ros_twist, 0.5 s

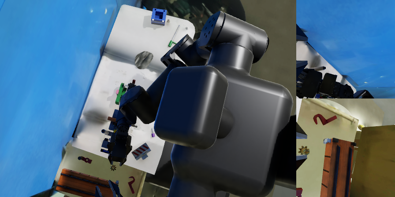R 227 181 79, -4 72 -69, 98 16 11, 27. L 216 259 268, 68 -60 -41, -71 -67 -20, 34. Camera 124 99 1150, 6 -18 -98, -95 -32 0

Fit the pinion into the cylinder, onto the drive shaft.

right_twist: {linear: {x: 0.018, y: 0.018, z: -0.023}, angular: {x: -0.17, y: -0.04, z: -0.16}}
right_gripper: {position: 0.028}
left_twist: {linear: {x: 0.003, y: 0.036, z: 0.022}, angular: {x: -0.11, y: 0.01, z: 0.07}}
left_gripper: {position: 0.037}
